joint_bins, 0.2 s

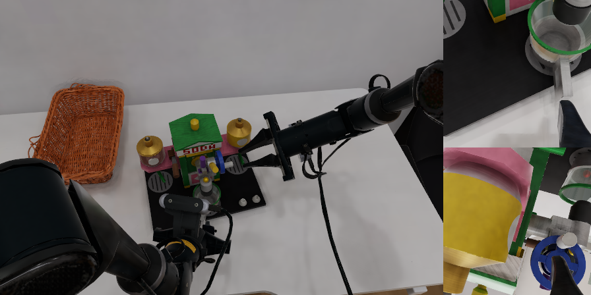R joints 2 132 -71 78 61 10, 385 -102 151, 6 86 -50, -92 -15 -35, 25. L joints -61 131 -46 -53 -42 8, 278 12 71, 67 -20 -71, -28 -96 0, 21. Camera 8 -5 695, 60 -7 -80, -11 -99 0

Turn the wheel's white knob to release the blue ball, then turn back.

132 130 127 131 125 128 62 128 128 127 126 128 129 55
